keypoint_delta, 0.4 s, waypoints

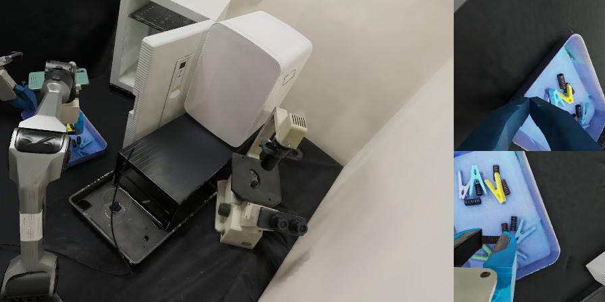R -249 822 760, -6 95 31, 93 -7 37, 28. L -404 852 858, 57 81 14, 81 -59 5, 0. Camera 900, 25 67 70, 94 -35 0

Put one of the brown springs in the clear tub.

R576468387542498516493504481 L499502499497502502497502502
